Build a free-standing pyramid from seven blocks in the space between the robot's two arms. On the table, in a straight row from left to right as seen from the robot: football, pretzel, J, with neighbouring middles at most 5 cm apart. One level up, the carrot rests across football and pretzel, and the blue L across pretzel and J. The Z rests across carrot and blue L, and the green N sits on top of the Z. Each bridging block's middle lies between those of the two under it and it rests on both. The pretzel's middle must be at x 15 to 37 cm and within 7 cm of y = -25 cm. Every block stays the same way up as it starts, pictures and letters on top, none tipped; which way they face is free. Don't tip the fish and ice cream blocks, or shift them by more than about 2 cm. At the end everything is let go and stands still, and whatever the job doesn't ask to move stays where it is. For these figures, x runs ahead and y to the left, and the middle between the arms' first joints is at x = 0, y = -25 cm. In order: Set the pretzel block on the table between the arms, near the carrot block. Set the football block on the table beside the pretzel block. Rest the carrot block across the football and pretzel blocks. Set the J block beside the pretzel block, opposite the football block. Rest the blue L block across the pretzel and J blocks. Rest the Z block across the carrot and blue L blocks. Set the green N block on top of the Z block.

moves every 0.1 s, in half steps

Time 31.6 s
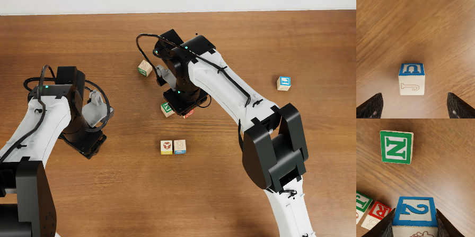C567 R508703340499600501582500558030 L445709316500600498583499444066

R484404465515540512490
R489444450507546507490
R489470443501554504490
R482480435502560506490
R474476435504564509490
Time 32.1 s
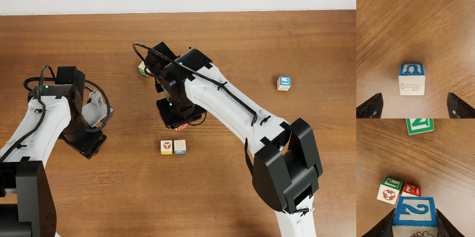C567 R504699327498600501594501535030 L445709316500600498583499444066

R479484447503564508490
R484494460502562506490
R493496478502550503490
R498500489501534502490
R500500500504522502490
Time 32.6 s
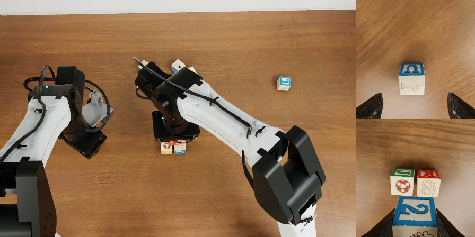C567 R501702320499600500600501509030 L445709316500600498583499444066

R501504502503514501490
R503506501500508500490
R501506502500506500490
R501512502
R503516501498506497490
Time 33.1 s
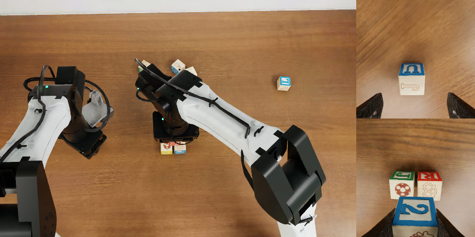C567 R501704320499600500600501506030 L445709316500600498583499444066

R504520499497506495490
R504518499498504497490
R503508501
hold
hold
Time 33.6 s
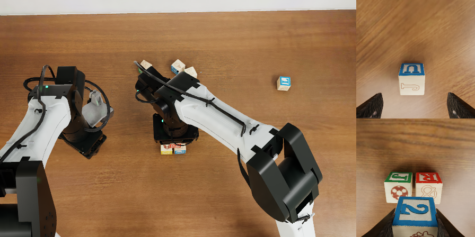C567 R501706320501600499600500506030 L445709316500600498583499444066

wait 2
R495510503
R491520504504504502490
R491522501
R499518496
R501510497
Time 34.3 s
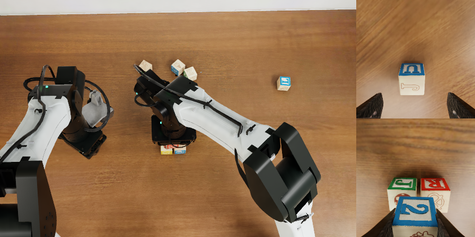C567 R500709320499600500600501505030 L445709316500600498583499444066

R502506499
hold
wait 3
R502512499498500497490
R503522498497500495490
R503518498 L497518499
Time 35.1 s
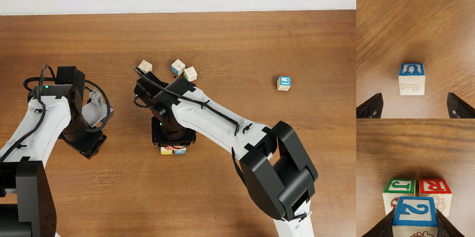C567 R500712320501600499600500504030 L445709317500600499583499444066

R502508499 L496538501498498501500
R501500502500500500537 L495558492
R501500502500500500537 L495578474488498500500
R501500502500500500521 L498576463483500499500
L498560461480500499500
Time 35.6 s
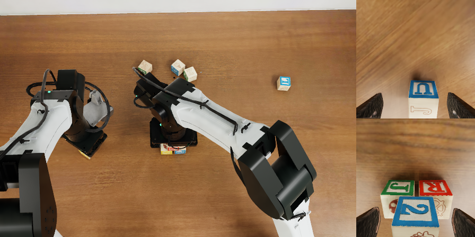C567 R500712320501600499600499504066 L444715320500600504583502445066

R494470509505500504500 L500542467484500498500
R487442516509500506500 L500536471486500500500
R478416524514500510500 L502534470486500500500
R475418528516500513500 L502534470486500500500
R485404522515500512500 L502534470486500500500
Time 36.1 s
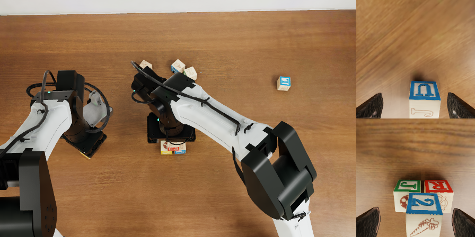C567 R499707321499600500600501504066 L444716320500600503584502445066

R497388514512500511500 L502534470486500500500
R498366518516500513500 L502528475488500500500
R494382520517500515500 L502516484493500500500
R509388525519502514500 L501506494
R528392527517502511500
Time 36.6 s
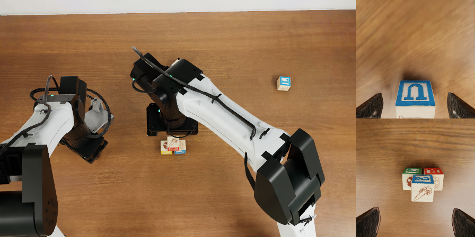C567 R499694321497600502600502504066 L444719316500600498584499445066

R541384530517502511500
R536392534519500511500
R551426534517500508500 L502502499500500500460
R566462528510498501500 L502502499500500500460
R568480520 L502502499500500500477
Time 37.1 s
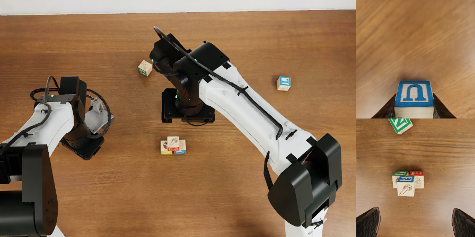C567 R508685326496600505600504501066 L444720316500600497584499445030

R572484527505498497500 L500500500500500500491
R573478536509498499500 L500500500500500500492
R572472541513498501500 L500472512507500500492
R568472539514498503500 L499444524514500500490
R560472533513496501500 L499418539522500500490
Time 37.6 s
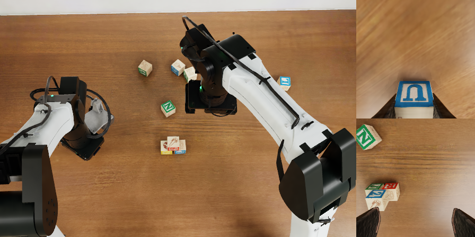C567 R521687333498600506600502498066 L444719316500600497584499445030

R542472520511494502500 L498420544523500499490
R540474521510496501500 L510406544524506501490
R544474524510496501500 L522398526517512501490
R553476530511498502500 L528386525517516501490
R545476525511498502500 L525400531522516500490
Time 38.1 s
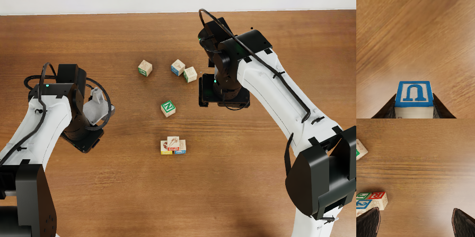C567 R529688337499600508600502498066 L446706318499600502581501442030

R545482521507498500500 L535404527521518499490
R544488524507496500500 L545406518516522499490
R551494531507498500500 L557396518516526499490
R544496524506498498500 L546408523519520500490
R550512525501498497500 L552432521516522499490
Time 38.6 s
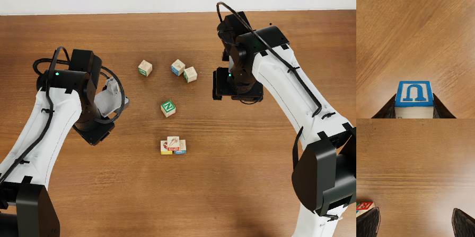C567 R536689342499599510600502497066 L455694320500600504573503432030

R557528529 L561454517509528499490
R556532528498498497500 L556464513506526498490
R560532530 L563484516502528499490
R560528537 L571504513496530501490
R552520535 L563504512497526499490
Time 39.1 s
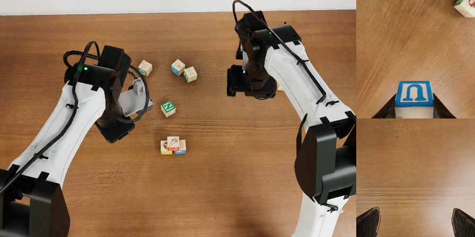C567 R547697348501600507600500495066 L467694320499600502560502420030

R554502546507498500500 L564494511502528499490
R554484560514498503500 L571480513505530497490
R546474559516498502500 L565476515507528496490
R554482558513498501500 L570478512505530497490
R559490554511496502500 L577478512503532498490
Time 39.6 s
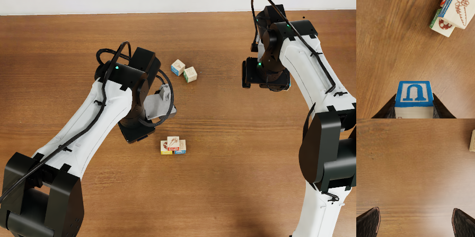C567 R557698355501599510600499493066 L479695321499600501545501411030

R549492542510496501500 L563480512505526497490
R557492544510496501500 L566482509505528497490
R561490549510496501500 L574480511505532497490
R547488543508496502500 L563478512505526497490
R557492544508498502500 L569482507505530497490
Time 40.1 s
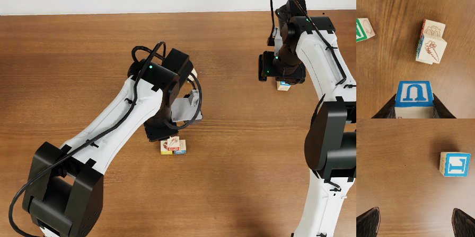C567 R569701362503599512600498492066 L492695321499600501528502404030

R560492547511498502500 L572482508505532497490
R547490539509496503500 L561484510505526497490
R547496536508498502500 L558490505502526496490
R542496539508496502500 L552492507502526496490
R541498540509496503500 L556494509502528496490
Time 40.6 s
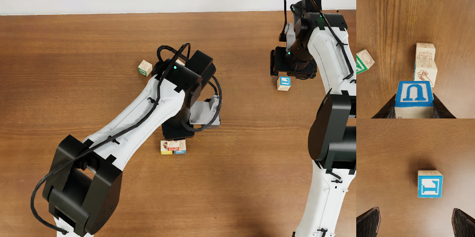C567 R578704367503599514600498491066 L502697322500600502513502401030

R531492530508496502500 L542490506502520496490
R518496517507496503500 L523494502501512497490
R507496510507496503500 L511496498501508497490
R505502504502496503500 L507500496499506498490
R503508493 L503506491
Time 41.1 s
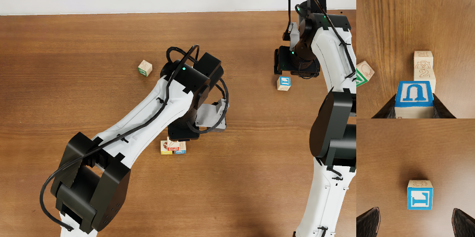C567 R580706369503599515600498491066 L505698322499600501507501400030

R503512491498498504500 L501510487496504501490
R503514491497498502500 L501512487496504501490
R505510492498498504500 L502510489
R504508495 L502512489497504499490
R504506495 L503506491
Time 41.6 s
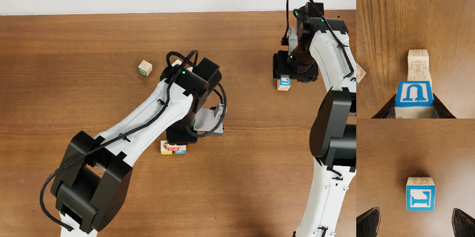C567 R580709367503599513600498492066 L503701320497600499507499400030

R503500498 L507498496
R504496499 L508496497
R504494499 L508496497
R504494499 L508496497
R504494499 L508496497
R506492501 L508496497
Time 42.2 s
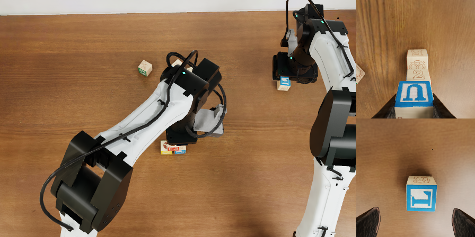C567 R580710367502599512600499492066 L503701320497600498506499400030

R506492501 L506496498
R501492502 L506496498
R499492503 L504496499
R499492503 L504496499
R499492503 L503496501
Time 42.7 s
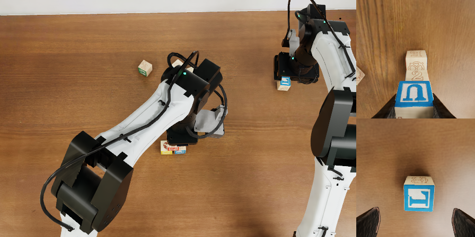C567 R581710367501599512600500492066 L504701320498600498505498400030

R499492503 L503496501
R499492503 L503496501
R499492503
R499492503
R499494503
R499494503
R499494503
R501494502
R499494503 L510498501
R501494502 L518498502
R501494502 L543498503
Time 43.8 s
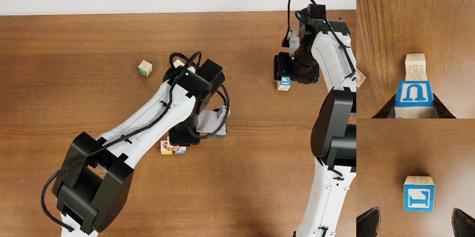C567 R581710367501599512600500492066 L506700320499600500504500400030

R501494502 L562502503502498499490
R501494502 L554528498
R501494502 L536548496
R501514504500502500500 L512564500497492502490
R503534508 L501572502499492503490
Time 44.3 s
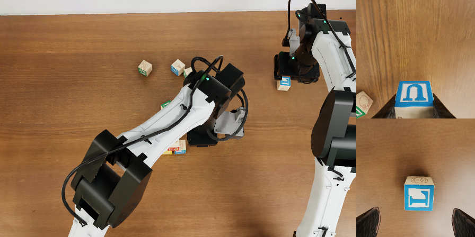C567 R581709368501599514600500493066 L517705322502600503503503400030

R504552509499504498500 L489580490494494506490
R505572504494504499500 L482588483491496508490
R503576491488504500500 L483576485491496508490
R501580480484504501500 L482560483491496508490
R501576476482504502500 L481542489493496507490
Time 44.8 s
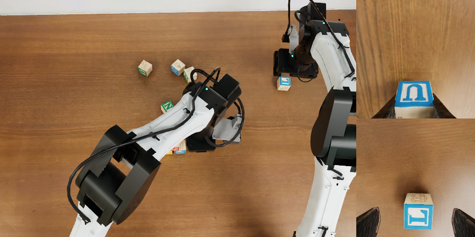C567 R581711372502598520600500493066 L516714321502600503504503400030

R502570477482504502500 L477532494493496507490
R502566477484504501500 L477528494493496507490
R500566478484504501500 L478528493493498507490
R500564478484504501500 L480528492494498506490
R502564477484504501500 L480528492494498506490
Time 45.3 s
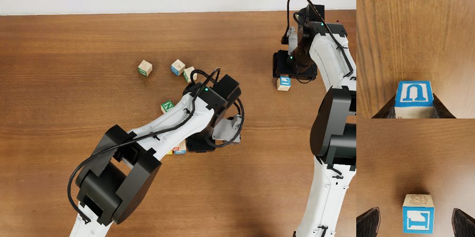C567 R581714371501599517600500492066 L516715321502600503504503400030

R501556480487504502460 L480528492493498507490
R501534487493504500460 L480526492493498507490
R501508497497502499476 L482532490493498507490
R500494500500502500491 L482534490493498507490
R502466511506502498491 L488524496494498506490
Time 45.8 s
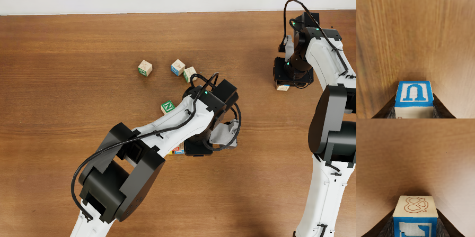C567 R581719369501599513600500491030 L514719319498600499504499400030

R503438519511500498491 L493514500
R504410531516500499490 L495506503
R505408537519500497490 L495506503
R497394528519494497490 L495506503499498503537
R491384508515490497490 L495506503500498500537
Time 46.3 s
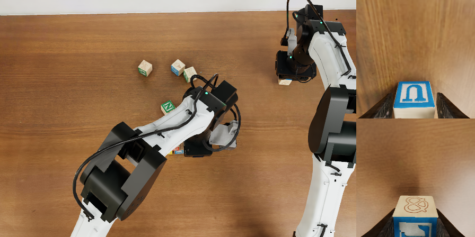C567 R581713370501599513600500491030 L514720319498600498504498400055

R484362505518484498490 L496504505500498500521
R487370516522484497490 L498498504
R476368511524476496490 L499496503
R465374494519470497490 L501496502
R452372486518464498490 L501496502
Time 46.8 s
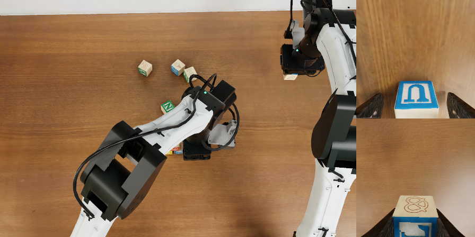C567 R579699367501599514600499499030 L513721319498600497505498400065

R456386495521468499490
R452408486518466498490 L509470511507500496500
R450430471513464498490 L518442520511500491500
R440448453507460500490 L527416530516500487500
R452456467507468500490 L528416532517500486500
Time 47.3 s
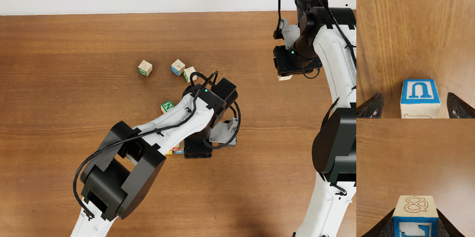C567 R571691361499599516599498516030 L515718321499600499505499400065

R453460476508468502490 L518398524517498486500
R454464477510468501490 L506384513516494487500
R446464473510462501490 L503368512516492487500
R452460479510468501490 L507380517517492486500
R451460480511466502490 L490390514516486485500
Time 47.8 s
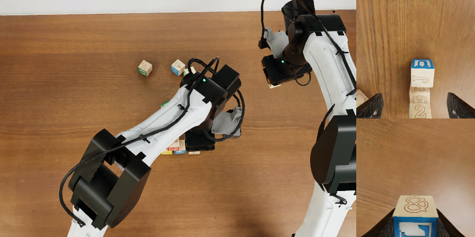C567 R564691356497599515595498532030 L515704321502600503507503400065

R451462477511466502490 L471396503513478487500
R445464471511462502490 L456392495510472489500
R451462477511468502490 L463410491508476490500
R450462475511466502490 L455432479505474492500
R446464473511464502490 L442448466501472494500
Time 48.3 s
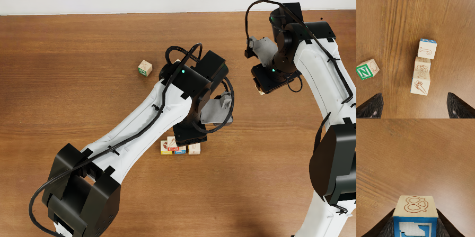C567 R557691351495599514588498548030 L507691321505600507522506403065

R441466469511460502490 L429454458498468497500
R430464462509452503490 L424460464503462493500
R423466455509448503490 L422470468505456492500
R418466451509444503490 L417480468506454491500
R417468449509442503490 L421482475508452490500
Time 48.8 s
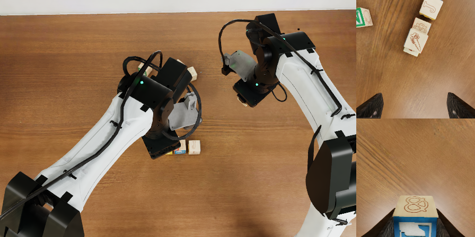C567 R544691342491599512571498570030 L489688313504600507546505411065

R418468451509440503490 L421484475508452490500
R419468450509440503490 L423486477508452490500
R418468448510442505490 L421488475508452490500
R418470448510442505490 L421488475508452490500
R418470448509442506490 L421488475508452490500
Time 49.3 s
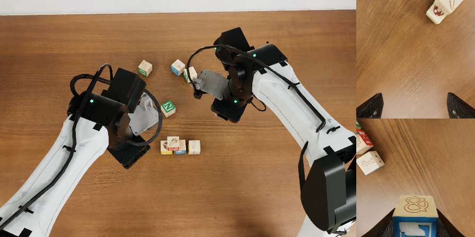C567 R529691333488599509543497590030 L472688308505599512572505431065

R420470447509442506490 L423490474508452490500
R422476446506442506490 L424496475505454490500
R424480447506444506490 L430500477503456491500
R446480461505458504490 L454500485503470493500
R459496467502462503490 L471508488498476494500
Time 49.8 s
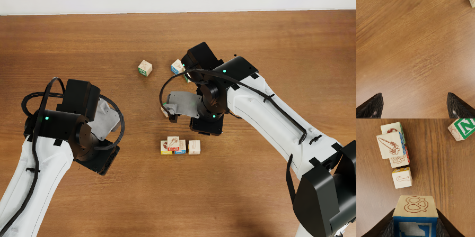C567 R516691324486599506514496599030 L457689304504599514589503454065

R469506475499464503490 L479512490497478495500
R469516475498464501490 L479516490495476496500
R472514480497470502490 L487512492495482496500
R479520483496478501490 L495506496498490497500
R487518487496486501490 L501502497501494497500
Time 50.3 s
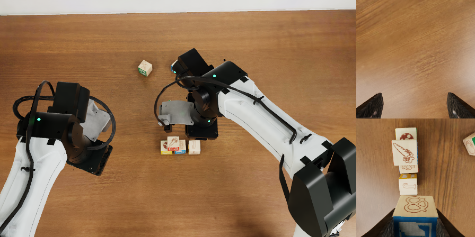C567 R513695322487599502501498600030 L453691303503599512593501464065

R488518489496488501490 L502502496
R488516489496490501490 L502502496
R488516489497492502490 L503500498
R488516489497492502490
R490516488497492502490
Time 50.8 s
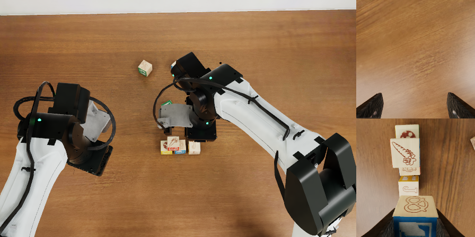C567 R513699322488599501500499600030 L453692303504599511594500465065

R488510489497492502490
R491504489497492502490
R489498490498492504490
R489496490498492504490
R489496490498492504490
